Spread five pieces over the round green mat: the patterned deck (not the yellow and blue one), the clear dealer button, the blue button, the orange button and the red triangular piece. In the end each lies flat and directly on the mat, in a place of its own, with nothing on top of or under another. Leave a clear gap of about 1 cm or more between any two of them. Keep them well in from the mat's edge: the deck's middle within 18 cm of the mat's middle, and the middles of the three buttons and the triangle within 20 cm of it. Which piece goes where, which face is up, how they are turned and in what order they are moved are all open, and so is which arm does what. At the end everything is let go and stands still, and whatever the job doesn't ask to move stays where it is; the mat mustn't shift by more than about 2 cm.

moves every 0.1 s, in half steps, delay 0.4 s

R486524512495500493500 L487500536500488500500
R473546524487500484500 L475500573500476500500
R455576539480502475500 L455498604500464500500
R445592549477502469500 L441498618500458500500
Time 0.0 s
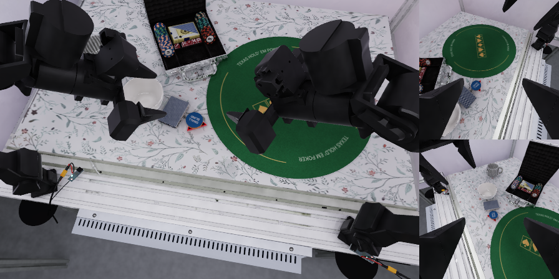C565 R516601319436562547558499581087 L479605323574565520528499404087

R439606552475502465489 L427498622502454500500
R439610554473502466489 L421496617502454500500
R441614553475502465500 L407496611500454502500
R441612551475502467500 L400496604500454502500
R447610548477502471500 L395496593500454500500
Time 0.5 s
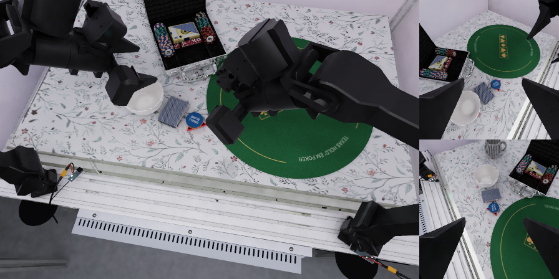C565 R507618327450579537559499581082 L469605345566565539552499414086

R452606542480502475500 L391496583502456500500
R466586529485500482500 L399498566502462500500
R481568519492500489500 L412498550500468500500
R491534507 L436500532500476500500
R496510503 L453498523500482500500
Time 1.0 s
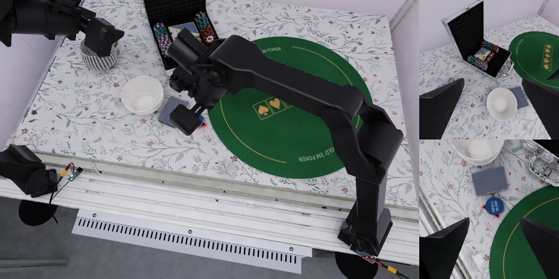C565 R492647340476595518560500580075 L445605371545565561581500441086

R498496500 L475500512500492500500
L491498505
hold
hold
hold
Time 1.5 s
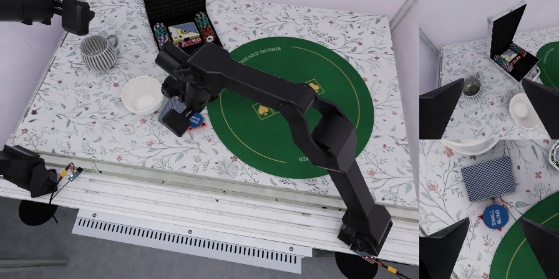C565 R489659343483598513561500580075 L428605381530565570592501460086

R502512502
R507526505
R505532505
R505534503
R502524502
R500518500
R498508500500500500495
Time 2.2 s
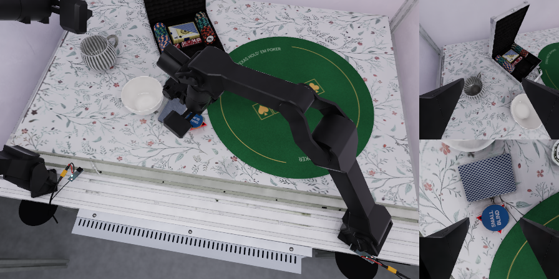C565 R489661343483598513561500579075 L427605381529565570592501461086

R500506500498500500495
R500504500500500500490
R500502500500500500490
R500502498500500500490
R500500498500500500490
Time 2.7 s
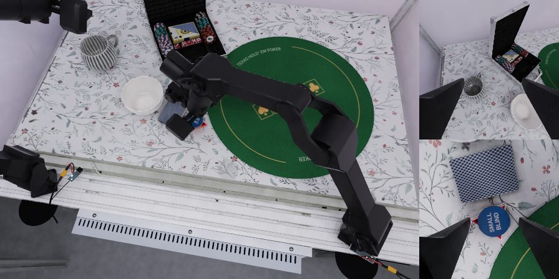C565 R490666343483598514561500579069 L427605381529565570592501461086

R502500500500500500490
R500500500500500500490
R500500500500500500495
R498500500500500500490
R500500500500500500490
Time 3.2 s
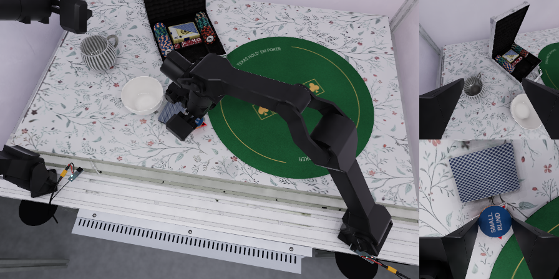C565 R490667343483598513561500579047 L427605381529565570592501461086

R500500500500500500495
R502502500500500500490
R500500500500500500495
R500502500498500500495
R498498500500500500495
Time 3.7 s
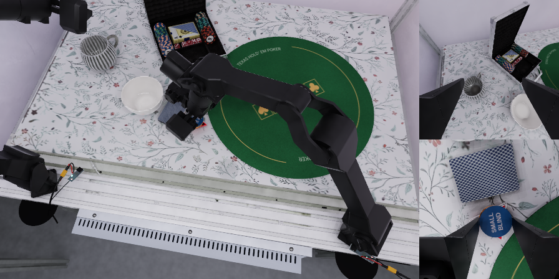C565 R490667343483598513561500579044 L427605381529565570592501461086

R500500502500500500505
hold
hold
hold
hold
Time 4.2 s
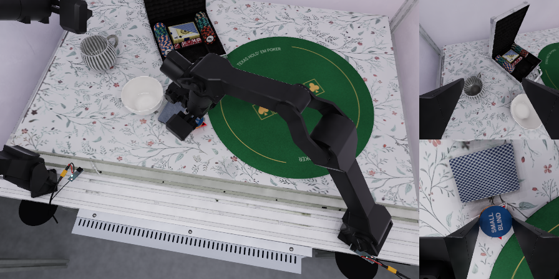C565 R490667343483598513561500579044 L427605381529565570592501461086

R505482503
R509462505
R534442525500510500500
R557432544500516500500
R585446570500524500500
R597464580500528500500
R604488587502532500500
R604500587502532500500
R599518582500530500500
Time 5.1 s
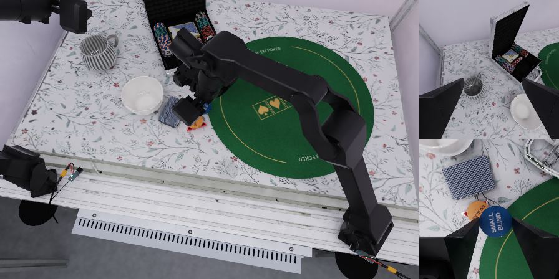C565 R498656350484598514567500574044 L427605381529565570592501461086

R591528579500526500500
R574542564500522500500
R560550552500518500500
R538550535500512500500
R524550523500508500500
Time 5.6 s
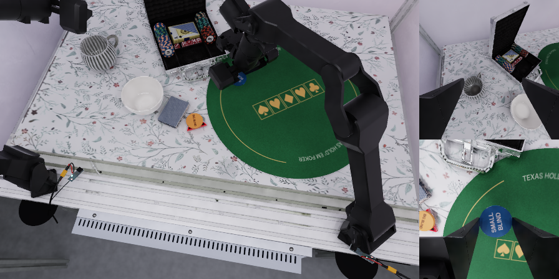C565 R523655372488598518584500555044 L427605381529565570592501461086

R510538511
R505530505
R502514502500500500527
R502506502500500500527
R500500502500500500517
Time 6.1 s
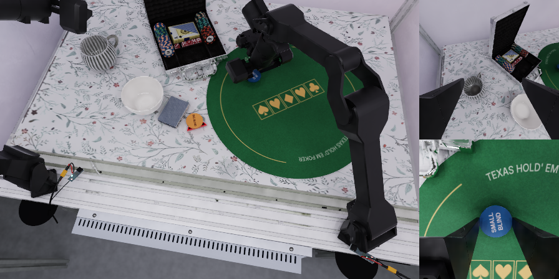C565 R534666381491598519589500545044 L427605381529565570592501461086

hold
hold
hold
hold
hold
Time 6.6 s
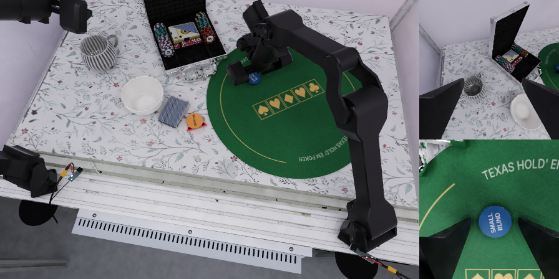C565 R535670382491598519590500544070 L427604381529565570592501461086

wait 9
R493470493
R490442485500496500500
R458424460500486500500
R428422438500478500500
R403440418500472500500
R395460409500470500500
R391482407500468500500
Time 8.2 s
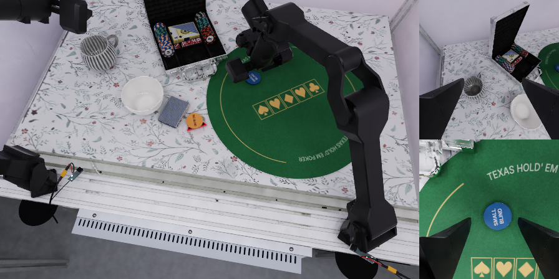C565 R533663380490598519589500546070 L427604381529565570592501461086

R387496406500466500500
R394516411500470502500
R400532416500472500500
R431546444500480500500
R459550468500488500500
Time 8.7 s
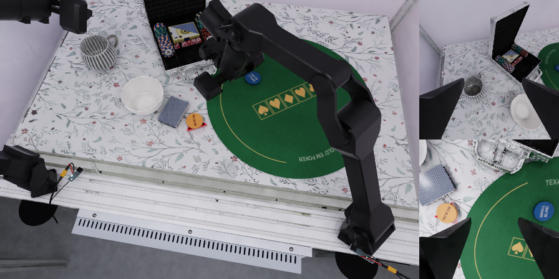C565 R508651359486598516574500567070 L427604381529565570592501461086

R484532488
R495510497
hold
hold
hold
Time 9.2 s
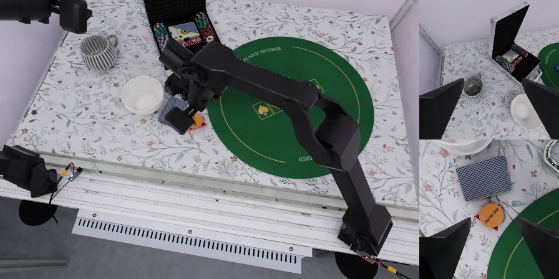C565 R490660344483598513561500579070 L427604381529565570592501461086

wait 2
R500514498
R500524500
R500532500
R498530500
R500524500
